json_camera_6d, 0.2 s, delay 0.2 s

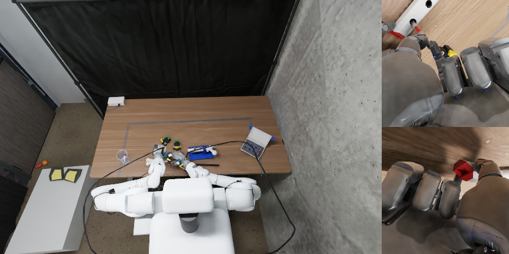R -174 251 1481, -57 47 67, 4 84 -54, 26, tips -61 -146 232, -59 -181 233, -30 -144 134, -9 -147 131, 10 -154 123. L -204 206 1411, -27 48 84, -23 -87 42, 4, tips -55 161 218, -55 175 221, -30 153 127, -9 155 123, 10 161 115. Camera 1392, -1 -54 -84
{"right": {"position": [-0.174, 0.251, 1.481], "rotation": [0.818, 0.285, 0.500, 0.042, 0.838, -0.545], "gripper": 0.026, "thumb": [-0.061, -0.146, 0.232], "index": [-0.059, -0.181, 0.233], "middle": [-0.030, -0.144, 0.134], "ring": [-0.009, -0.147, 0.131], "little": [0.010, -0.154, 0.123]}, "left": {"position": [-0.204, 0.206, 1.411], "rotation": [-0.934, 0.079, -0.349, -0.233, -0.875, 0.424], "gripper": 0.004, "thumb": [-0.055, 0.161, 0.218], "index": [-0.055, 0.175, 0.221], "middle": [-0.030, 0.153, 0.127], "ring": [-0.009, 0.155, 0.123], "little": [0.010, 0.161, 0.115]}}

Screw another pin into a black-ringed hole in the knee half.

{"right": {"position": [-0.174, 0.251, 1.481], "rotation": [0.818, 0.285, 0.500, 0.041, 0.838, -0.545], "gripper": 0.000, "thumb": [-0.061, -0.146, 0.232], "index": [-0.059, -0.181, 0.233], "middle": [-0.030, -0.144, 0.134], "ring": [-0.009, -0.147, 0.131], "little": [0.010, -0.154, 0.122]}, "left": {"position": [-0.206, 0.209, 1.412], "rotation": [-0.933, 0.078, -0.351, -0.233, -0.875, 0.425], "gripper": 0.000, "thumb": [-0.055, 0.160, 0.219], "index": [-0.055, 0.174, 0.221], "middle": [-0.030, 0.153, 0.127], "ring": [-0.009, 0.155, 0.123], "little": [0.010, 0.161, 0.115]}}
